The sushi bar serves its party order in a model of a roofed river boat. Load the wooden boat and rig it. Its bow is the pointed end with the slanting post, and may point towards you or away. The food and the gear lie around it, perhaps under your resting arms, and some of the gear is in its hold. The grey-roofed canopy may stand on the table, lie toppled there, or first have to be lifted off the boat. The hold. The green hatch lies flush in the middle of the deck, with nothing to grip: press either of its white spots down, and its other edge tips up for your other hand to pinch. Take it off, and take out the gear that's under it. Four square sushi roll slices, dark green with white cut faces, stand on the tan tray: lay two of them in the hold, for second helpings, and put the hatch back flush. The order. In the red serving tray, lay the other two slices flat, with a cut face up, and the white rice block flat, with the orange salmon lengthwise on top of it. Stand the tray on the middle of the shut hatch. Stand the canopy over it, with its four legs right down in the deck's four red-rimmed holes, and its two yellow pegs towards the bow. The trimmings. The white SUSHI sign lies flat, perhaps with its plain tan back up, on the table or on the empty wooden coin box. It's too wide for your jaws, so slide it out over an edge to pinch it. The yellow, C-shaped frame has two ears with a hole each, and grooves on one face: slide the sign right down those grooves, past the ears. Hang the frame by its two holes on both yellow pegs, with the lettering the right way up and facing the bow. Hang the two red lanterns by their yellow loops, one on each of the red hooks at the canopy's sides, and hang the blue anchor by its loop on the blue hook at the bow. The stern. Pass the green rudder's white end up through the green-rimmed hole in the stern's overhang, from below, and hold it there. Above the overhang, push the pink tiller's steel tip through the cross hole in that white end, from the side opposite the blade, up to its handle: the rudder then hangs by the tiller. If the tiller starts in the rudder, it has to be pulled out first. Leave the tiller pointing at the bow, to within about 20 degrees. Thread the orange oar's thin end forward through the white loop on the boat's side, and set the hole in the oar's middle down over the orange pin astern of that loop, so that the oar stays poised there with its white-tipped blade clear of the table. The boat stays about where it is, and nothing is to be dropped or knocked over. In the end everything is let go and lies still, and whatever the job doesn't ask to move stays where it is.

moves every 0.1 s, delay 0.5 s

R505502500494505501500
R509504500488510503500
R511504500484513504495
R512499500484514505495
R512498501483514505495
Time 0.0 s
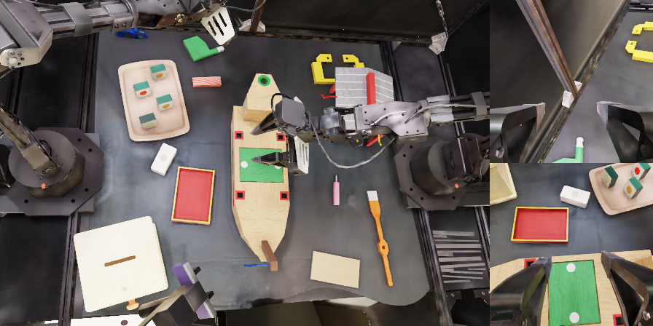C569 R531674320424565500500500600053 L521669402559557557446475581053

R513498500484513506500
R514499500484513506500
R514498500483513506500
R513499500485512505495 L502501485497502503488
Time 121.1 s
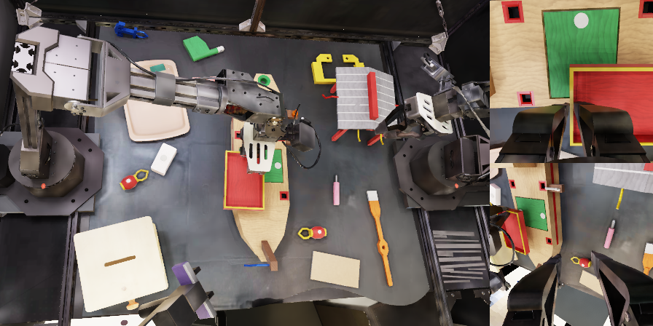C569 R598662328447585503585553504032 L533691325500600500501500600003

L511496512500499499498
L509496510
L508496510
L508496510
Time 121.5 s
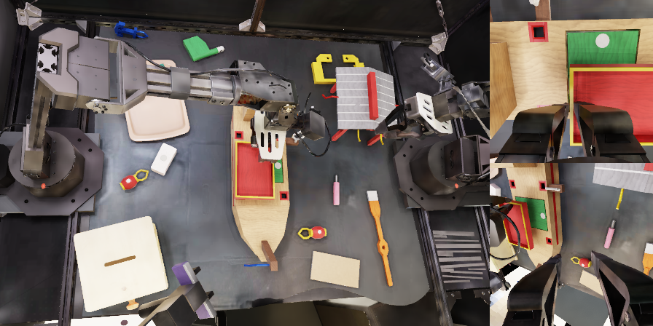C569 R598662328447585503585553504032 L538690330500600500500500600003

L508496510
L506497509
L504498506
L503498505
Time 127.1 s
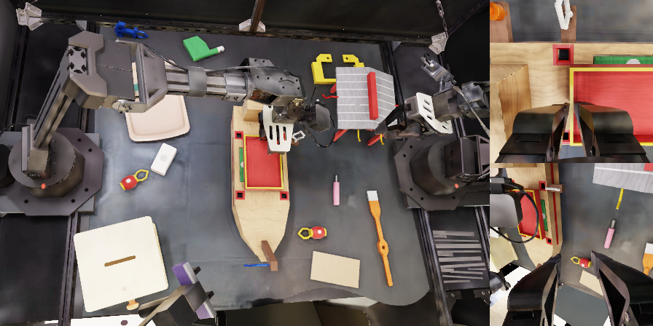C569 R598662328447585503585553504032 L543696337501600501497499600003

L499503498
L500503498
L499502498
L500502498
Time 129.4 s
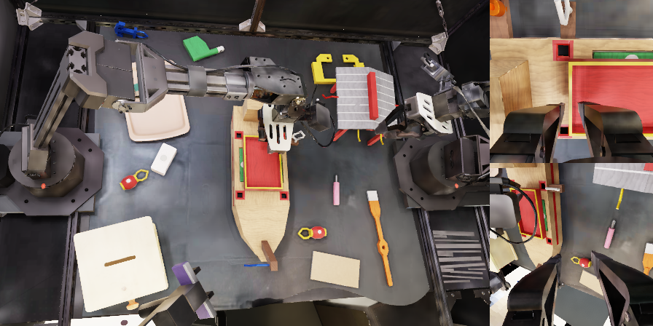C569 R598662328447585503585553504032 L542695336498600501497499600012

L458498504508512506507
L459500506508513507508
L458502507508514508507
L465504505506512507500
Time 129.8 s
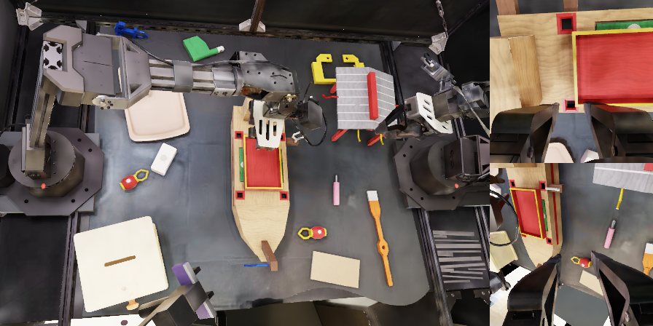C569 R598662328447585503585553504032 L535690338496600505502495600024

L465505507507513507506
L462507509508515509506
L470505507506512507500
L470506508506513509500
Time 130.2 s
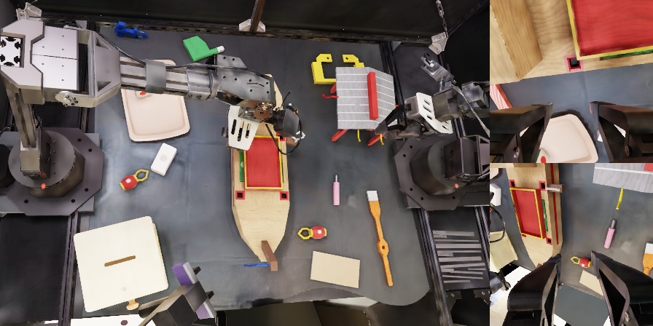C569 R598662328447585503585553504032 L520689339489598516518486597039

L466508510506515510500
L462509511507518512505
L463510512507519512505
L465510513507520513500
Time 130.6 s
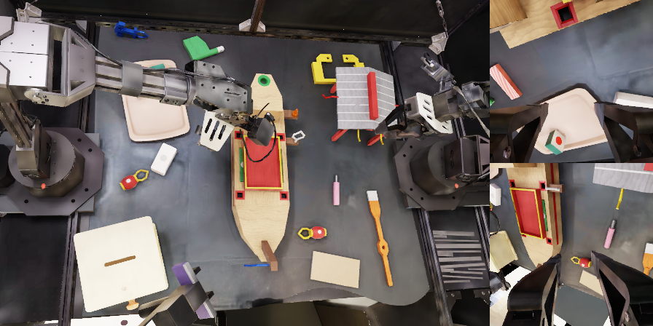C569 R598662328447585503585553504032 L508690342483595526534481592046

L467510512506520513500
L468509512506519514500
L470509511505518514500
L480507507504513510500
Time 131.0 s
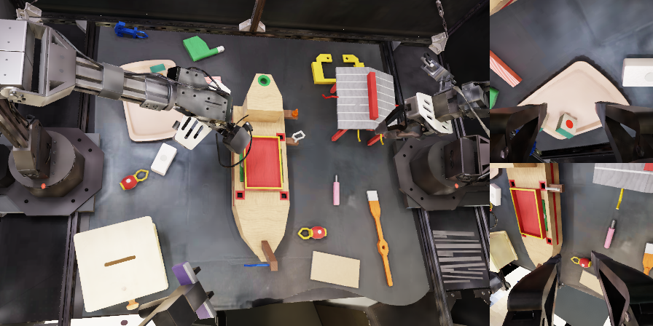C569 R598662328447585503585553504032 L497692346479591536552480583050

L482507506503512509500
L483507506503512509500
L481507506503512510500
L486506503502508507500
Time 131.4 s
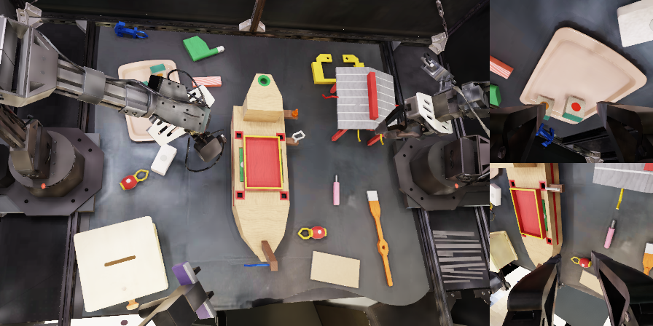C569 R598662328447585503585553504032 L487695350475585547572484567051

L487505503502507507500
L488505503501507507500
L488505503501507508500
L487505503502507507500
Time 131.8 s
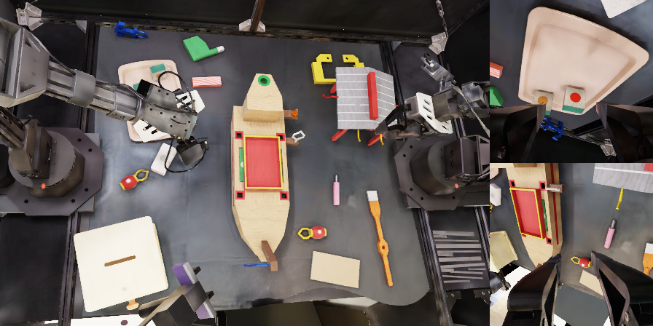C569 R598662328447585503585553504032 L481696352475581553582489556051

L487505503502507507500
L487505502502507507500
L491504501501505506500
L494504500501503504500
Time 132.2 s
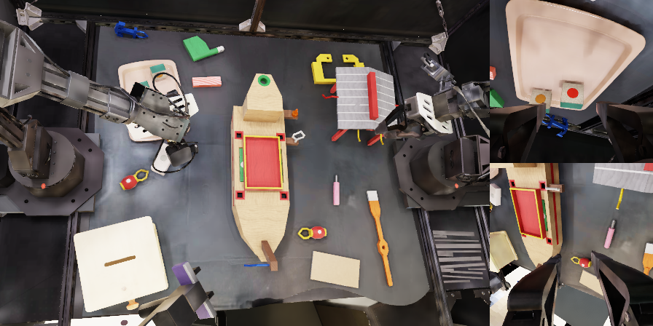C569 R598662328447585503585553504032 L478697353475579556587493549051

L495504500500501503500
L495503500500501503500
L494504500500501503500
L495503499501501503500
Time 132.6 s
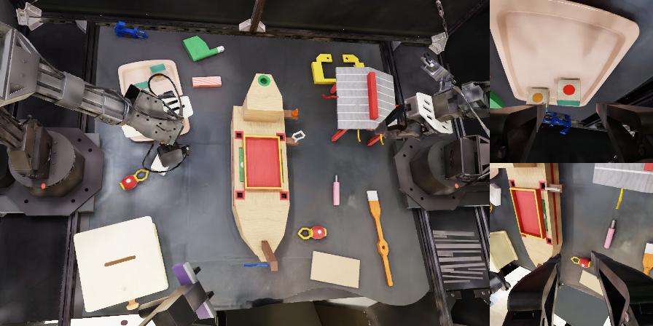C569 R598662328447585503585553504032 L476697354475577559590497543051

L494503499501501503500
L494504499500501503500
L494504500500500503500
L494503500501500503500
L495503500501500503500
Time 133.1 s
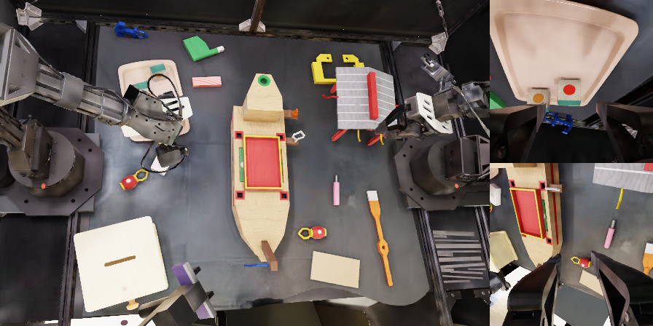C569 R598662328447585503585553504032 L476698354476577559591497541051

L495503500501500503500
L495504500500500503500
L495504499500501503500
L495504500500500503500
L495503500501500503500
L490512511501501505500
L487519522501502506500
L485520523500502506500
L485519522500502505500
L486519519500502505500
L487519517500501505500
L488515513500501505500
L489514509500501505500
L489514506500500504500
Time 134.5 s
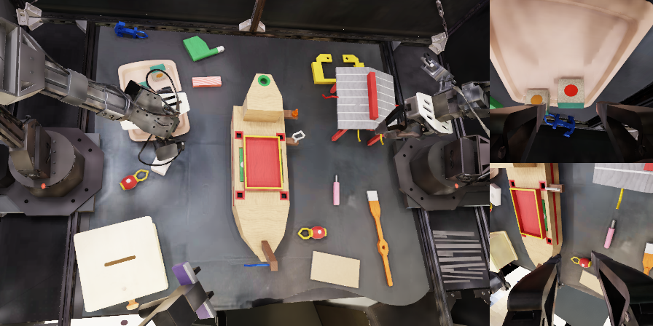C569 R598662328447585503585553504032 L474701360476576560592498539051

L489514505500500504500
L489512505500500504500
L489512504499499504500
L490509502499499503500
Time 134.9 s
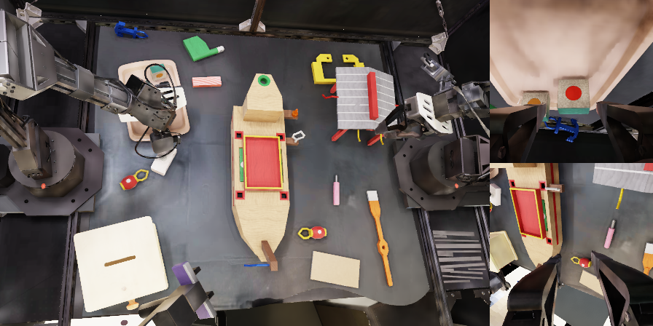C569 R598662328447585503585553504032 L472705366476576561593500537051

L490507500500499503500
L494504500
L497502500500500502500
L497503500
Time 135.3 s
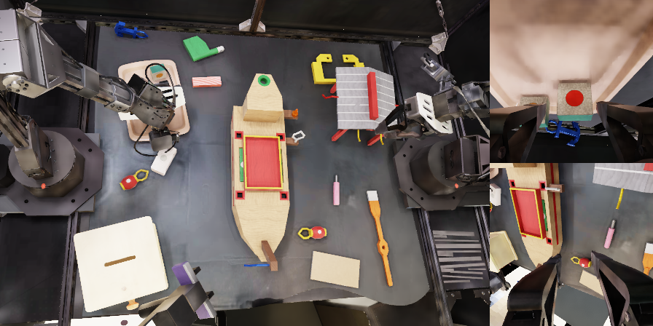C569 R598662328447585503585553504032 L472708368476575561593500537051

L497503500
L497503500500500502460
L496503500500500502460
L497503500500500502462
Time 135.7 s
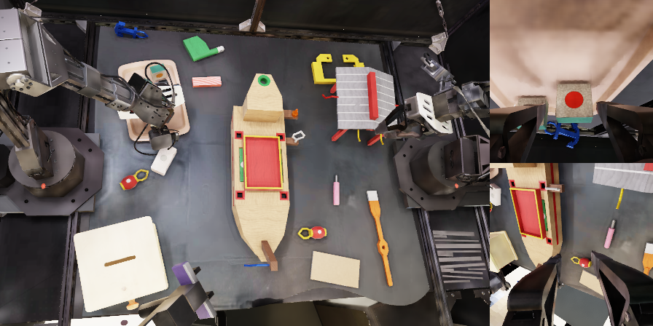C569 R598662328447585503585553504032 L471709369476575561593500537051

L496503500500500502465
L496503500500500502465
L496503500500500502465
L496503500
L496503500
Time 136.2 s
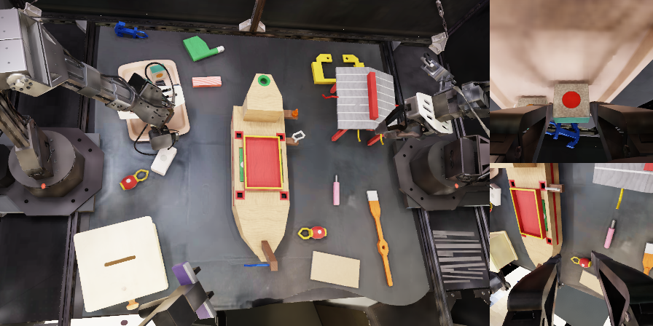C569 R598662328447585503585553504032 L471709369476575561593500537036

L496503500
L496503499
L496503499
L495503500
L496503500
L496503500
L496503499
L495503499
L495503500
L496503499
L496503500
L498485499500498500490
L500466498500496499490
L507463493500491493490
L513472488499487489490
L520481484497486487490
L522486483497485486490
L523488481496484486490
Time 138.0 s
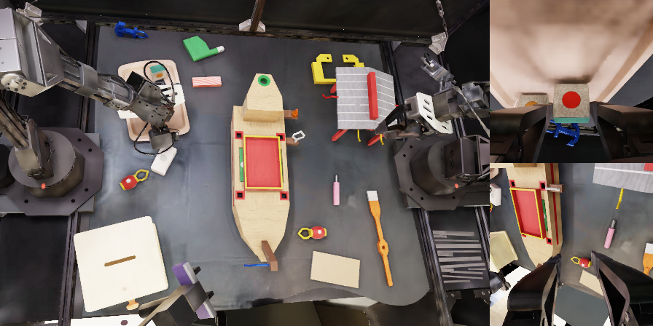C569 R598662328447585503585553504032 L471706369476576561593499538036

L524489480495485487490
L526489478494485487490
L528489477494485486490
L531489477493485486490
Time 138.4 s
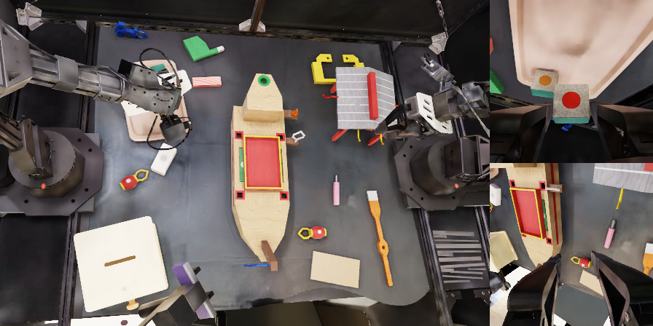C569 R598662328447585503585553504032 L476695366478580556585487551036

L533490475492485487490
L535491475492486487490
L535493475491486489490
L526496482494491492490
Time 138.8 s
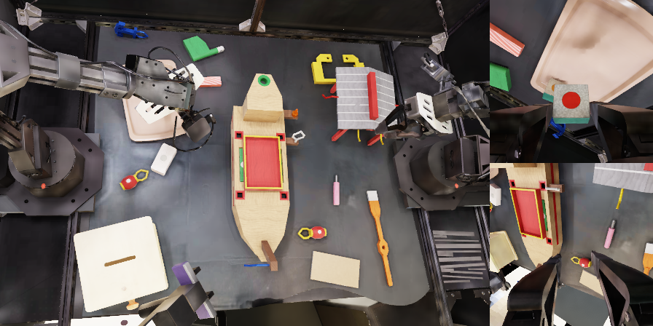C569 R598662328447585503585553504032 L485690359483586548570477567036

L526497482493491493490
L531498480492490493490
L529498483493491494490
L531500483493492494490
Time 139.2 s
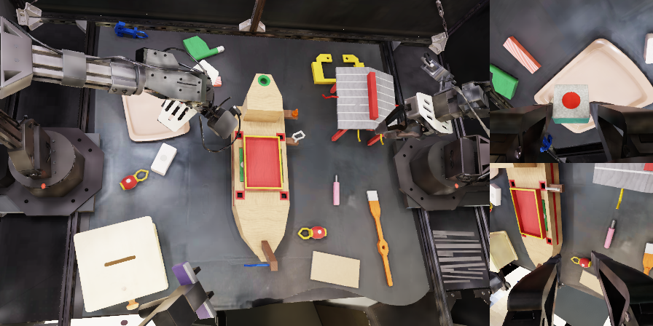C569 R598662328447585503585553504032 L496686352492592538552472581035

L535501481492491493490
L535501483493491493490
L537503483492491493490
L539504482492491493490
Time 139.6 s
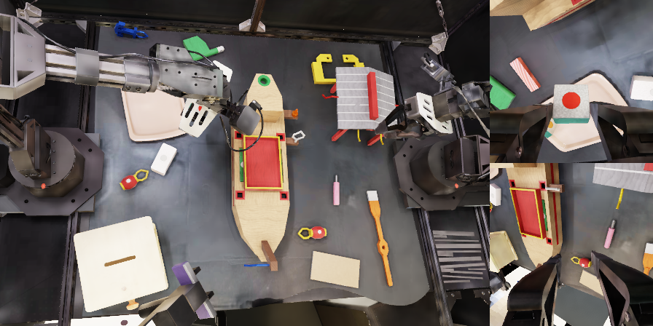C569 R598662328447585503585553504032 L505683347498596529539474588035

L540505483492491493490
L541505483492491493490
L541505483491491493490
L538505484492491494490
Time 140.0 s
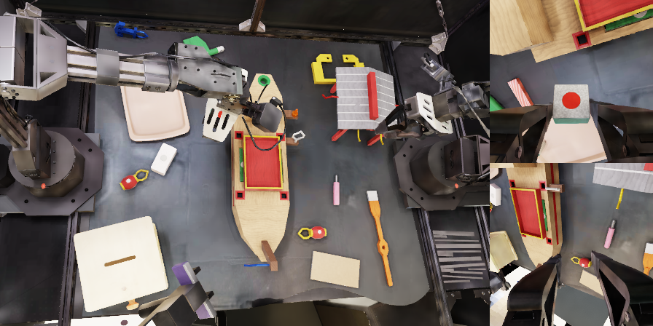C569 R598662328447585503585553504032 L516682342504598521527478594035

L527504487494494496490
L523503488495495496490
L521503489495496497490
L521504489495496497490
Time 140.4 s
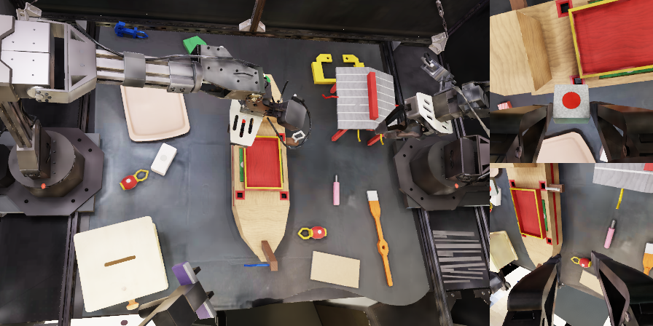C569 R598662328447585503585553504032 L529683338511599513514485598035

L518504490496496497490
L515503491497497498490
L512503493497497498490
L511503492498498498490
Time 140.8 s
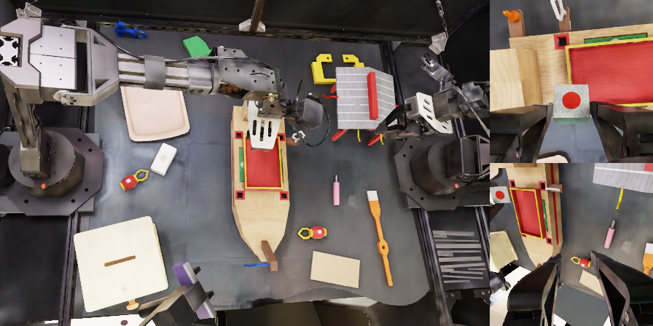C569 R598662328447585503585553504032 L538684335516598507505492600035

L512502493498498498490
L512503492498498499490
L510502492
L506502494
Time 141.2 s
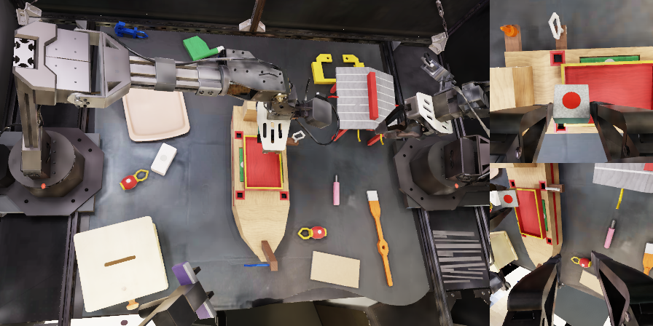C569 R598662328447585503585553504032 L543684333519598504501496600035

L504502495
L503502495
L502502496
L502501495
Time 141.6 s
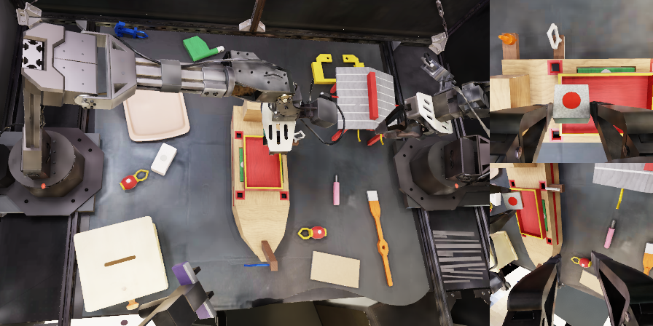C569 R598662328447585503585553504032 L546685333520598502498498600035

L503501496
L502502496
L502502496
L502502496
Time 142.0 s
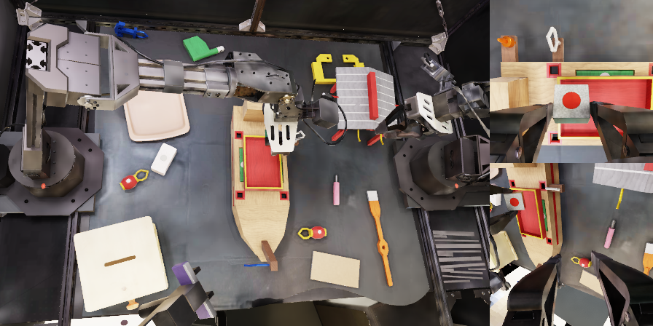C569 R598662328447585503585553504032 L547685332521598502498498600035

L502502496
L502502496
L502501496
L502501496
L501509494500501500490
L500516492501502500490
L498521491501503501490
L497518491501503501490
L497516495
L498516497
L498515497
L498515497
L498512497
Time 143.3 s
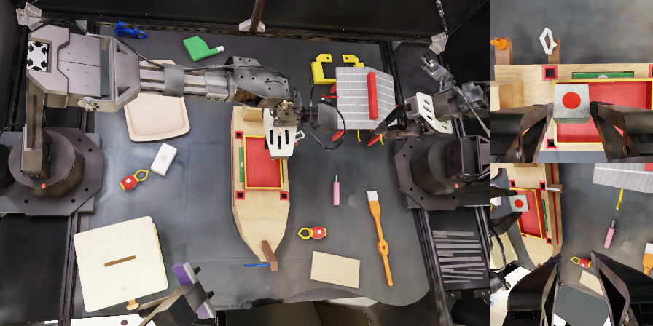C569 R598662328447585503585553504032 L548688331522598502499498600035

L498509496
L500504498
L502501499500500500490
L502499499500500500514
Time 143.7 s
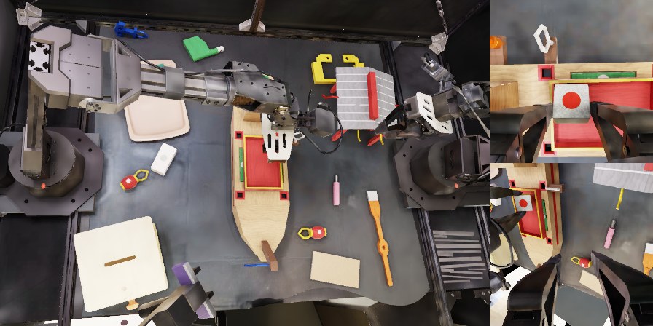C569 R598662328447585503585553504032 L548691331522597503500497600035

L502499499500500499507
L502500500500500499505
L502500499
L501500499
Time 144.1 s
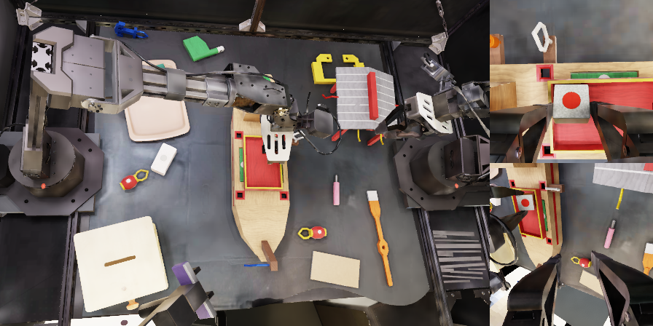C569 R598662328447585503585553504032 L548692331522598503500497600035

hold
hold
hold
hold
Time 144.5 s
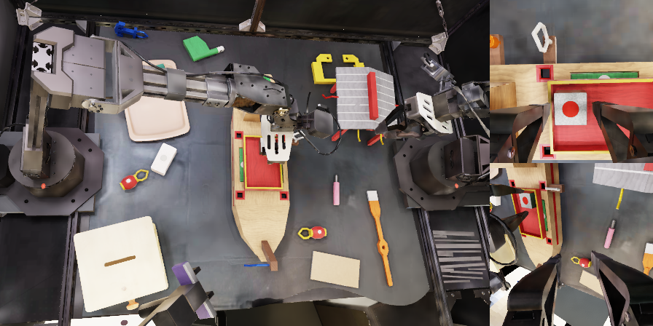C569 R598662328447585503585553504032 L548692331522598503500497600042

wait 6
L500493499
L500485499
L500479500
L500475500
L490472507503503500500
L479470515505506500500
L472470521506507501500
L477480518504504501500
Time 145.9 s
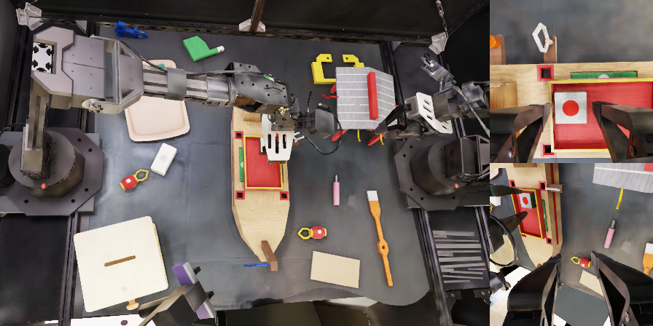C569 R598662328447585503585553504032 L548691331521598503500497600042

L474486521505504502506
L470488523506507503506
L465487526507508504500
L475490520505505503500
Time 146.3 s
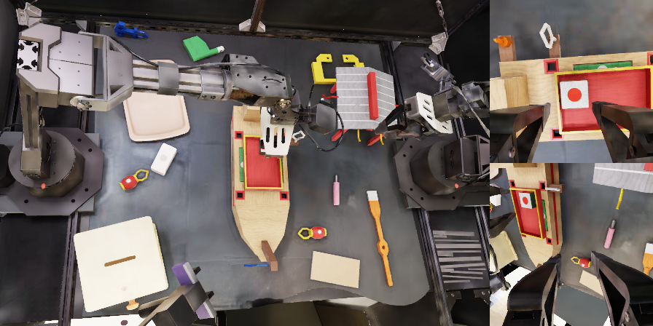C569 R598662328447585503585553504032 L544683332520598505506494600042

L474494521506505503500
L470496524507508505500
L466496528508509506500
L464499533508509507500
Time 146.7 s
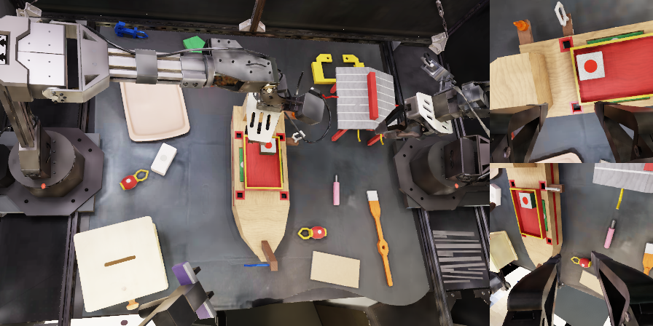C569 R598662328447585503585553504032 L536678338518598509515488598047

L464502532508510507500
L467505529507509507500
L469507529506510508505
L468510529507511509505
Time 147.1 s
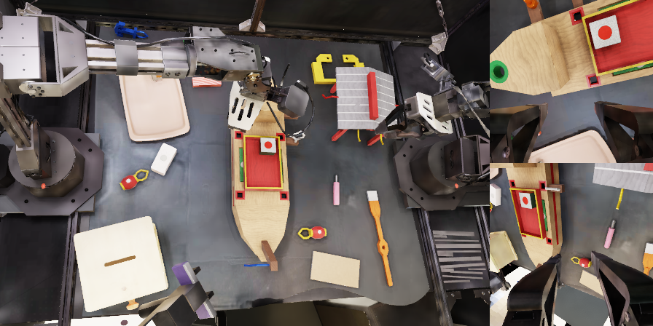C569 R598662328447585503585553504032 L527676345515598515526481595047

L472510526506509508500
L473511526506509508500
L471514527505511510500
L474512523504509509500
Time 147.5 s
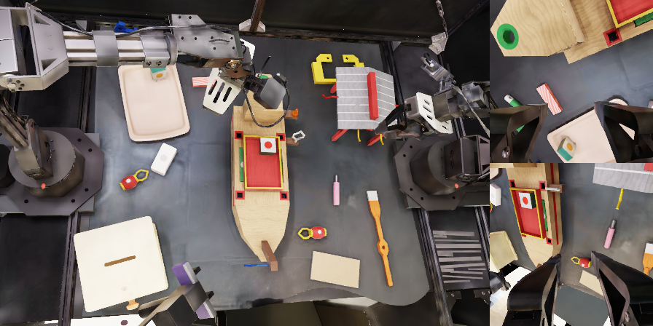C569 R598662328447585503585553504032 L517677355510597522540476588048

L473513523504509509500
L472516525504512511500
L476514520503510509500
L474516521502509510500
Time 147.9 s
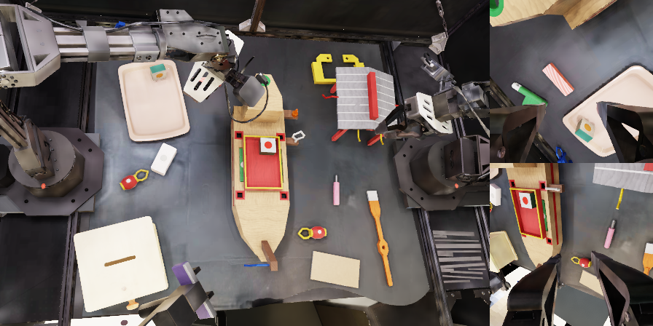C569 R598662328447585503585553504032 L508680364504596528555474580052

L472519522502512512500
L476517517502509510500
L475518514501508510500
L476519512500509510500
